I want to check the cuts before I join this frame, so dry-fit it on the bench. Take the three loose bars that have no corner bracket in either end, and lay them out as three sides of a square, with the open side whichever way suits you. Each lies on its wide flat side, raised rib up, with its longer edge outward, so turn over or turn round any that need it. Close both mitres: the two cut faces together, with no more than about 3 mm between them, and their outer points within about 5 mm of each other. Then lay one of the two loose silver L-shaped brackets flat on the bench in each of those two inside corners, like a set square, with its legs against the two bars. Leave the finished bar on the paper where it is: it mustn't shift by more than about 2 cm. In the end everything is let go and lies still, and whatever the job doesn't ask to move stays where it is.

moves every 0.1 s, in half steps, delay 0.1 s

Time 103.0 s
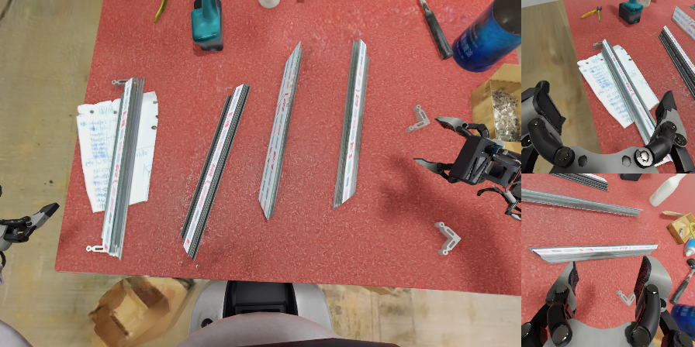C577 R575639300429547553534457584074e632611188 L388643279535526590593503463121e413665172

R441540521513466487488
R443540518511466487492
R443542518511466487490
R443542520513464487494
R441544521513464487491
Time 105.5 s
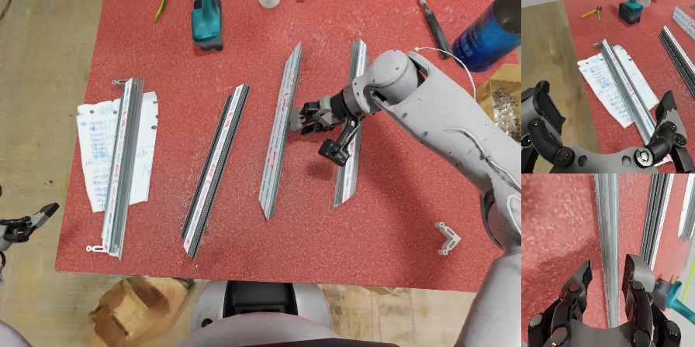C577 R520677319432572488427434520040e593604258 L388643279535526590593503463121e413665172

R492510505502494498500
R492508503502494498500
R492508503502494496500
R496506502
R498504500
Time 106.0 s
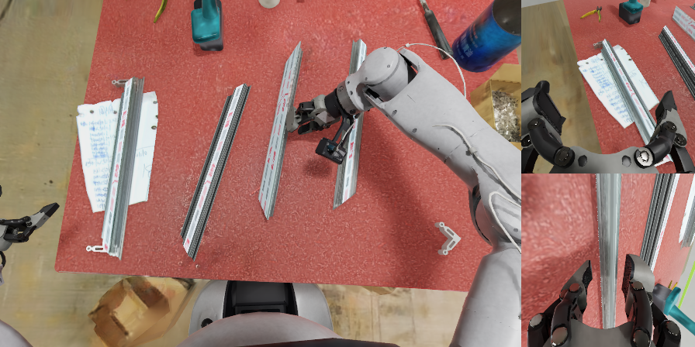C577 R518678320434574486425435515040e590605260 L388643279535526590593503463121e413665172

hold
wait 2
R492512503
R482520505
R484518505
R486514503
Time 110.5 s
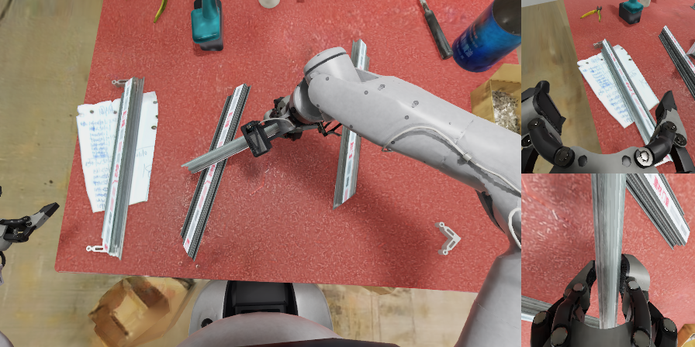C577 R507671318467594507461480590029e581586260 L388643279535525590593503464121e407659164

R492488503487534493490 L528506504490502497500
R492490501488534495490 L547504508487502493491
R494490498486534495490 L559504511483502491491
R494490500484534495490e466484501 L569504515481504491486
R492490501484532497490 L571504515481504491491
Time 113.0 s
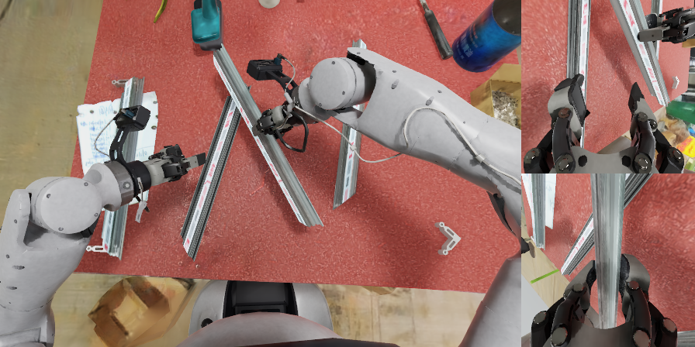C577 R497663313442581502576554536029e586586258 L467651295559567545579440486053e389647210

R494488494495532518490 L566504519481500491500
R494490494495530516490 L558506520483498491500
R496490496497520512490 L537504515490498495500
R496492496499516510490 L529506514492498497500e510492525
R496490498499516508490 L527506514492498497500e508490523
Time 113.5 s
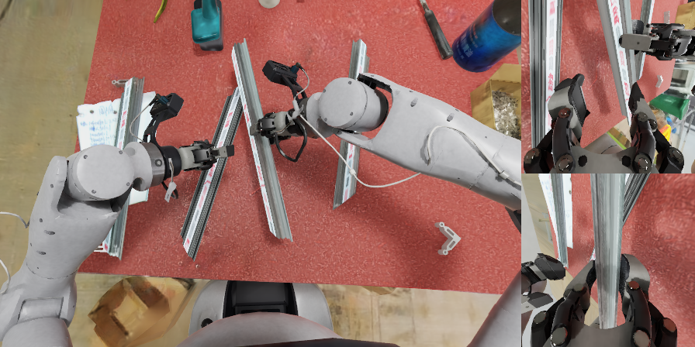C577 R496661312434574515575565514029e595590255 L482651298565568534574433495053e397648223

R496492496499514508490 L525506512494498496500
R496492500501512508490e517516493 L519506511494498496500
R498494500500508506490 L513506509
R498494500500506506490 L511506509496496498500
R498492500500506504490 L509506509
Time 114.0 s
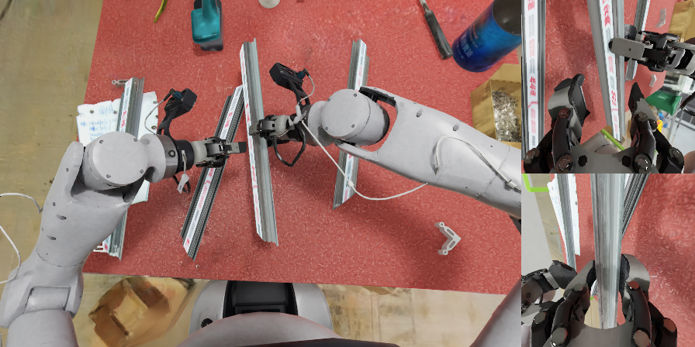C577 R495661311432571520573568507029e598592254 L487652299567568530572430498053e399647227

R498492500500506504490 L507506510498496500500e497490508
R496492500500506504490 L507504510498498500500e495488508
R498494500500506504490 L503506510498498500500
R498494500500504504490 L505506510498496500500
R498494502 L503506508
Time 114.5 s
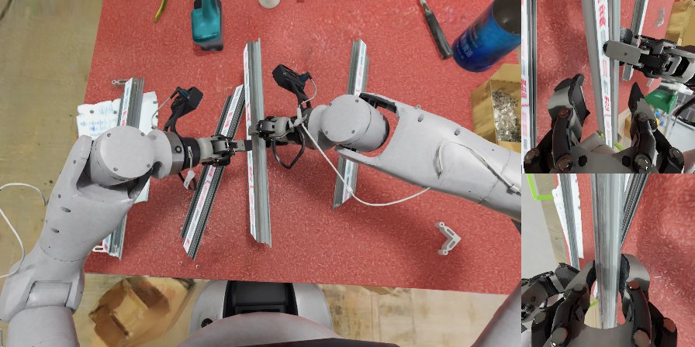C577 R495660311431569523571570503029e600593253 L490652299568568528571429500053e400646229

R498494502 L498506506
R498494502 L495506508
R498494502 L494506506
R498494502 L494506506
R500496502 L494506506
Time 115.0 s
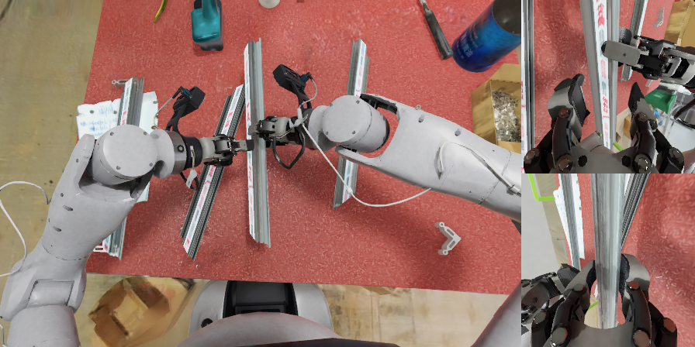C577 R495660311431569524571570503029e600593253 L490652300568568528571429500053e401646230

L496504504
L496504502
hold
hold
hold
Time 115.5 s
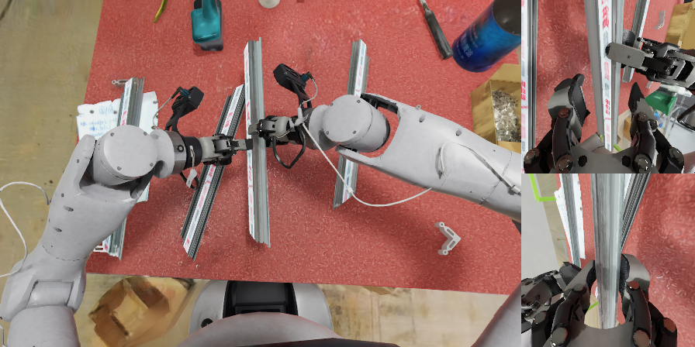C577 R495660311431568524571571503029e600593253 L490653300567568529571430501053e401646230

hold
L510510499
L518520499498500498500
L520518496
L516514499
L514512499
L514512499
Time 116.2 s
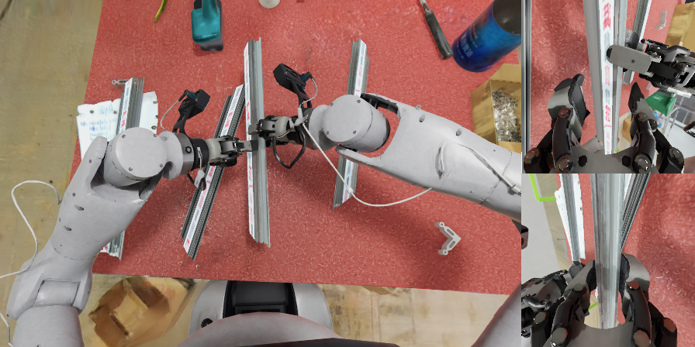C577 R495660311431568524571571503029e600593253 L493656300568568529571429502053e403648230

L514510499
L510506499
L508508497
L508508499
L512510499
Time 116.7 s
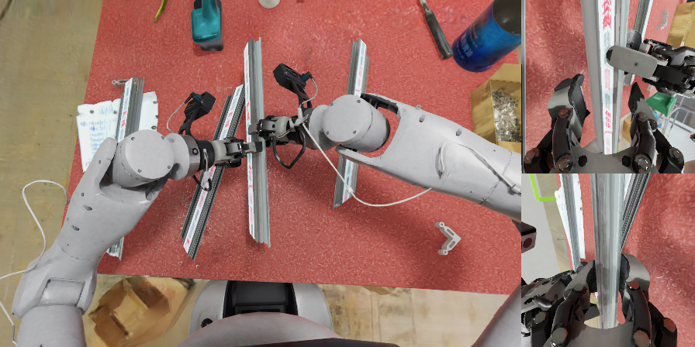C577 R495660311431568524571571503029e600593253 L495658300567568529571429502053e404649229

L510506499
L506504500500502500460
L504500500500502500460
L502500500500500500471
L502498498500500500489
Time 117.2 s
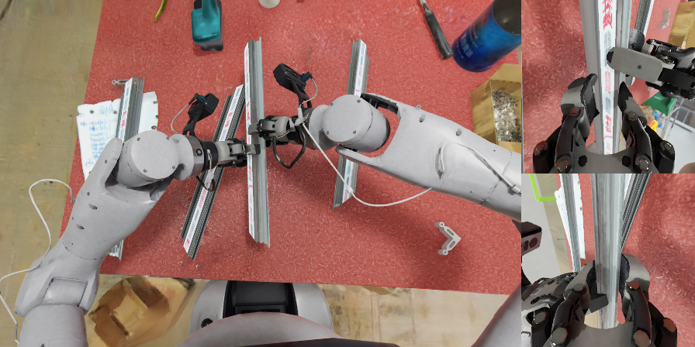C577 R495660311431568524571571503029e600593253 L496659300568568528571429502025e405650230

L502498498500500500489
L502498500500500500489
hold
R500500500500502500516
R500500500500502500516
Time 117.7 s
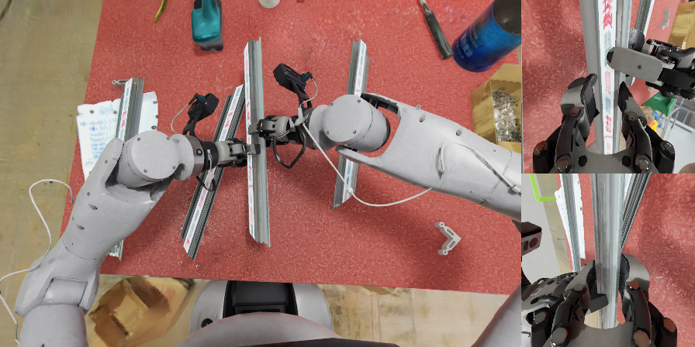C577 R495660311431568524571571503030e600593253 L496659300567568528571429502025e405650230

R500500498498500500513
R500504498
hold
hold
hold
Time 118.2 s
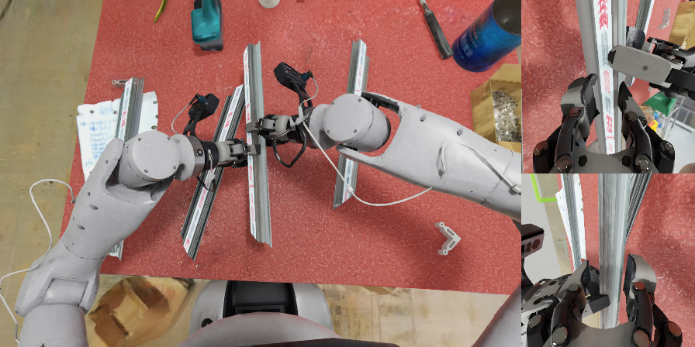C577 R495659312431568524570571502044e600593252 L496659300567568528571429502024e405650230

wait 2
R500500500
hold
R510492499
R518484499
R524476502
R526474504
R539468505502500496500 L505502492500508502490
R549462506500502494500 L509504485500514506490
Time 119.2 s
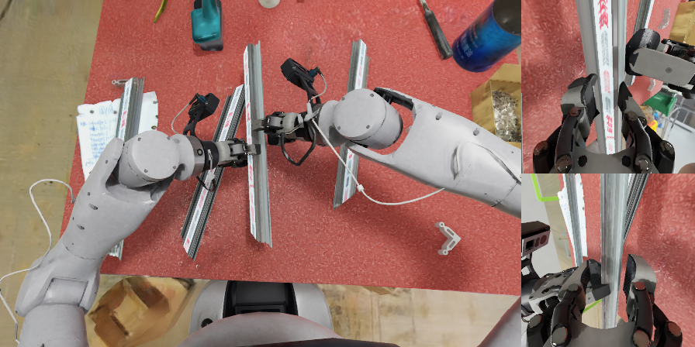C577 R499655311431569523571571502044e603591250 L496659300568568528571429501024e405649230

R557464514497502490508 L514510475501520512490
R564470517495502486508 L518514471503526516490
R570478525494504478505 L523514464503532518490
R570484529492506475500 L523514464504532520490
R568486529492504475500 L523514464506532520490
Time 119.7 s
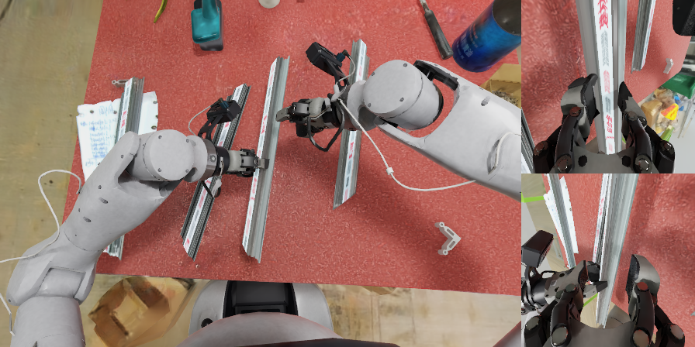C577 R516649315443580520581559496052e605584246 L502662291563577512577439482024e405643237

R568488527492504475500 L525514464505534518490e503454540
R568490527492504475500 L523514464507534517490e503450540
R568490527492504473500 L519516466510532519490
R568492527492504473500 L521516464510532519490
R568494527492504473500 L525514462509532517490
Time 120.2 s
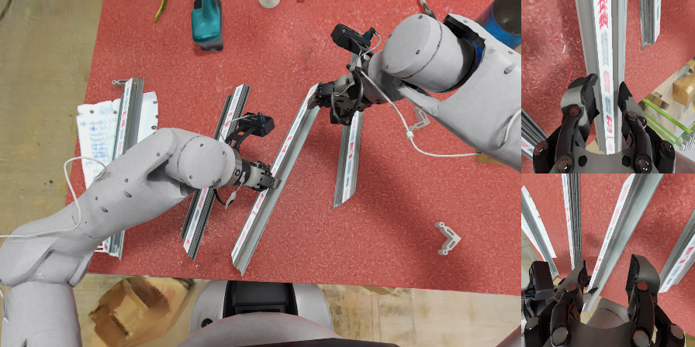C577 R533647320463592513592538490052e599577248 L508665281552585500576453455024e408633246

R570496527490504473500 L525514464511532515490e517450535
R570496527490504473500 L525514464511534515490e517444535
R568498529492504473500e461494519 L521514466513534517490
R568500527492504473500e459498519 L523514464513534515490
R562508523490504477500 L523514462513534513490
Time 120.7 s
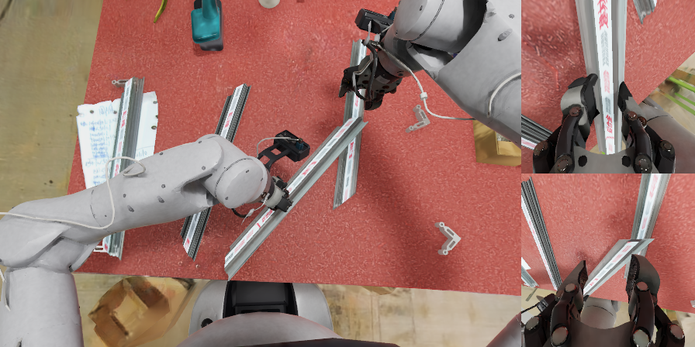C577 R549646326484599506597516485052e591574251 L513668273541591495566467432024e413624253

R560514521492502477500 L525514462515532511490e528452526
R545530517495502482500 L525514462517532511490e528444526
R531544512495502488500 L521514464517534513490
R516560503498500494500 L523514464517534511490
R506570500e495520510 L523514464517534509490
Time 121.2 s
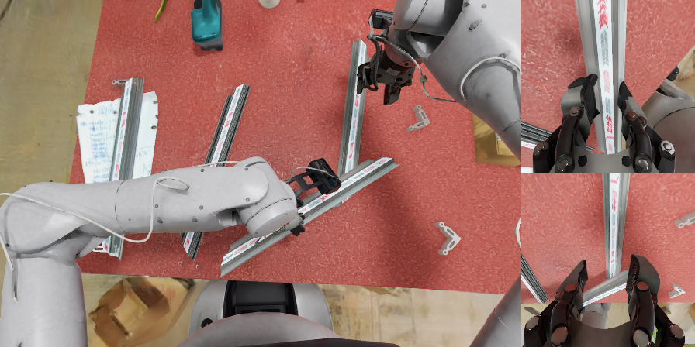C577 R560653330499600501598501482052e584577256 L520671263531595497545482413024e422615258

R502574496e497524510 L523514462517534507490e537456515
R506574498 L525514462519534507490e539450515
R502570496 L518522471517528507490
R500562496 L514528477512520503490
R500542496 L507524487506512502490
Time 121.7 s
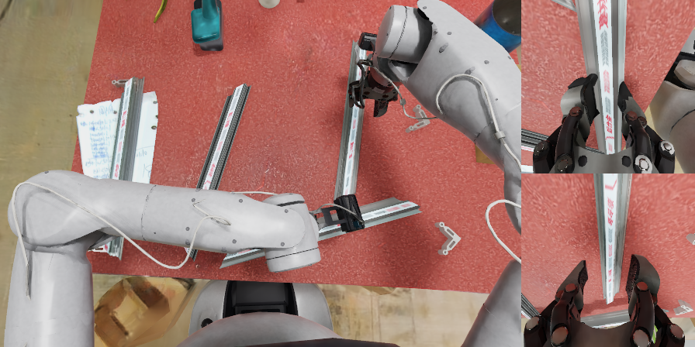C577 R560670330500600501598500482052e583583258 L526674255526597503521497402024e431608261

R500528498 L505526492504508502490e512488503
R500520500 L504530498e510490501
R500518500 L498530500
R500514502 L498524502502500500490
R500510502 L500518500
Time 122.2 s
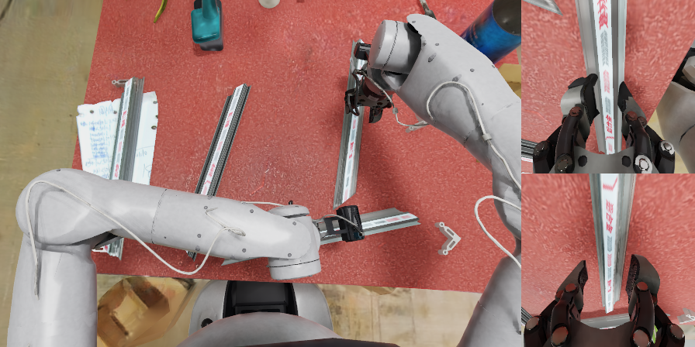C577 R560677329500600501598500482052e583586259 L527681253525597505515501401024e433608261

R498504500 L500516500
L502514500
L500514500
L500514502
L500516502
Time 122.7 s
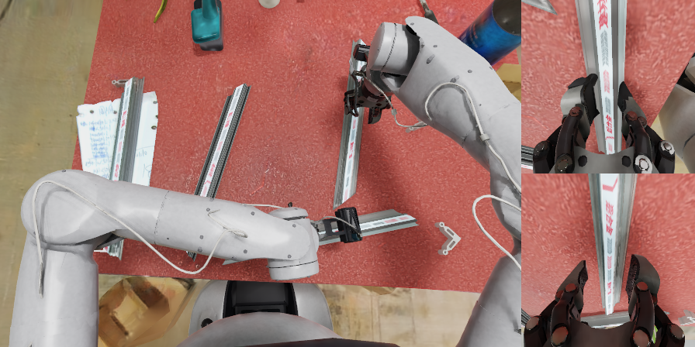C577 R560677329500600501598500482052e583587259 L527684253526597505515501401024e433609261

L500514502
L500510502
L498506502
L498506500
L498504500
L498504500
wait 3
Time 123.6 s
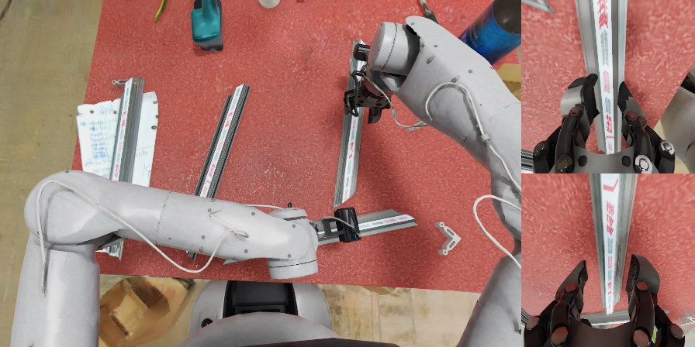C577 R560677329500600501598500482052e583587260 L527685253526597505515501401024e434610261

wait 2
R500516502 L500500502500500500515
R500530502 L500500502500500500515
R502540498 L500500500500500500512
R498538498
R498532498
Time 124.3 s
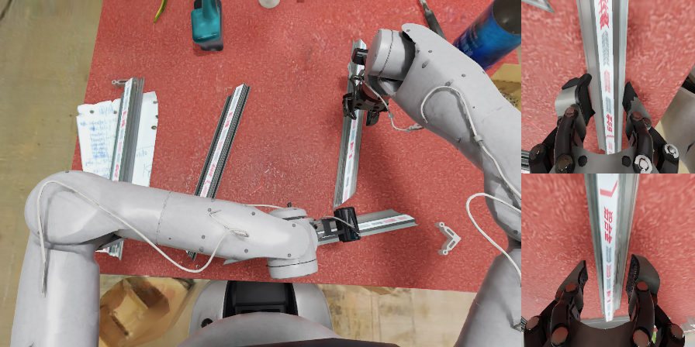C577 R561683330500600501598501482052e583590260 L527686253526597505515501401038e434610261

R498526498
R498516500498500498460 L500488500
R498508500498500498460 L500476500
R498502500500500500472 L502464502
R500502498500500500488 L502460502
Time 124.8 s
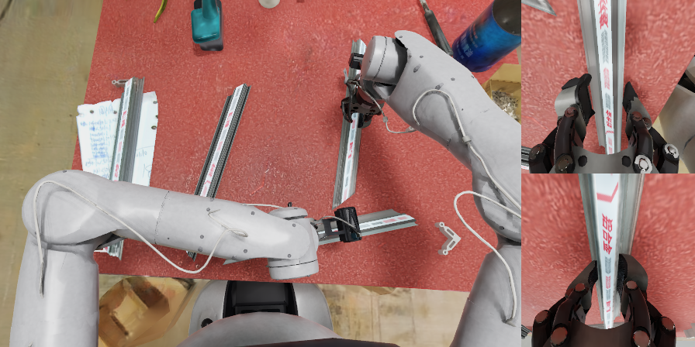C577 R560686330500600500598500482025e582592261 L527683253525597505515501401038e433609261

R500502498500500500488 L502458502
R500502498500500500488 L500462502
L500468502e500468502
L500474500e502468502
L500480502
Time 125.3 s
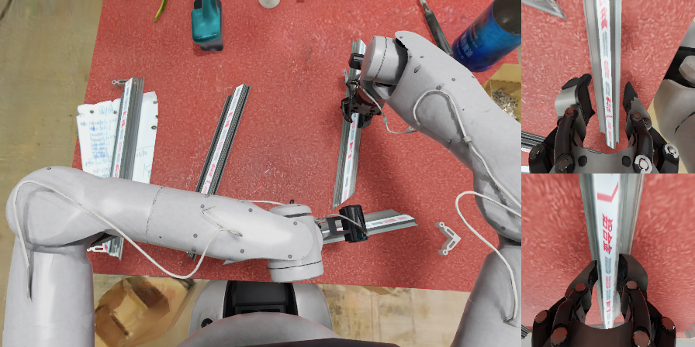C577 R560686330500600501598500482025e582592261 L527674253526597504515500401038e433604262

L500484502
L500486502
L500486500
L500486500e502476500
L500486500e502472500
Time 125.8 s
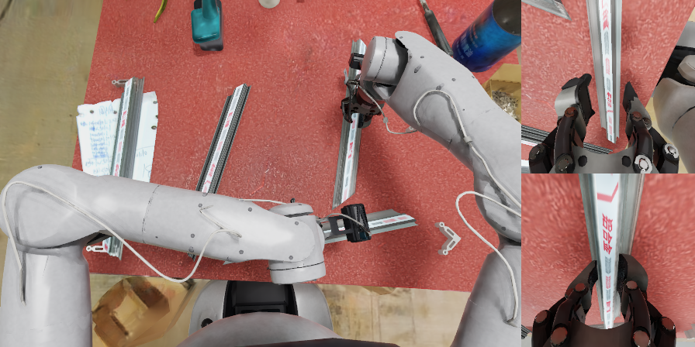C577 R560686330500600501598500482025e583592261 L527671253526597504515500401038e433600262

L500490504
L500496500
hold
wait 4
R500486500 L491500509498496502500
R500472500 L479502518498490504500
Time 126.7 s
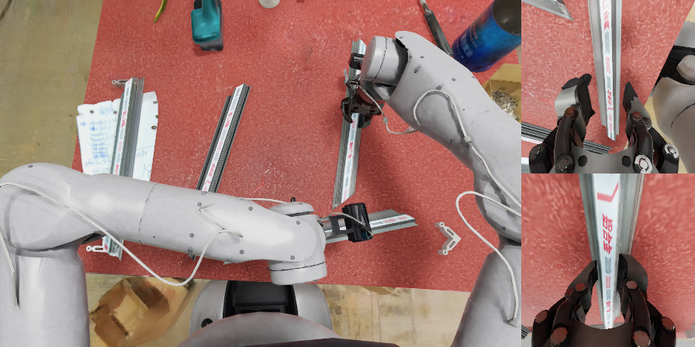C577 R560686330500600501598500482025e583591261 L527669253525597505516501401038e433597261

R502448502 L464504533498480504500
R504432506 L455506540498474506500
R506432504502494498490 L449508542498472506505
R506438502502488498490 L447508542498470506505
R506456494502480500490 L445508544496470506506e467486492
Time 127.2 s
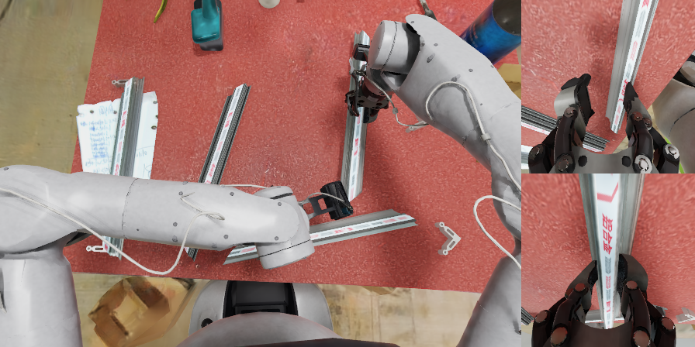C577 R560675329500600499599500485025e584585259 L517671261520598508534500406040e427597261

R507468489502472500490 L447508544496472506500e469484492
R513482483500466500490 L446506550498470506510
R513488483502462500490 L445506546496470506508
R513492481502462500490 L445506544496470506505
R511490481502462500490 L447506546496470506500
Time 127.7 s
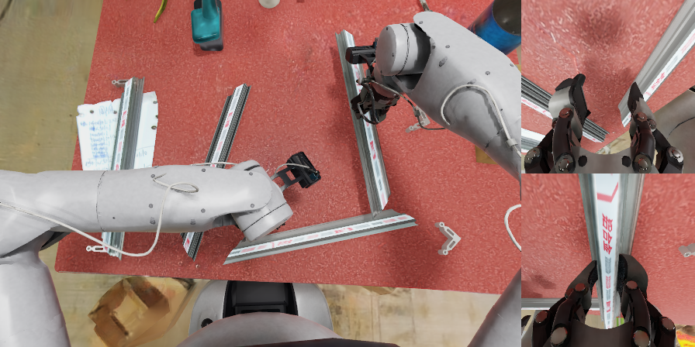C577 R562670324500600500598500518025e588580255 L503672273512599509559500419052e418595258

R513490483502462500490 L447508544496470506500
R513490485502462500490 L445508546494468504500
R511492485500462500490 L445508544494470504500
R511490485500462500490 L445508544494470504500e481486491
R511492485502462500490 L447508542494470504500e485484493
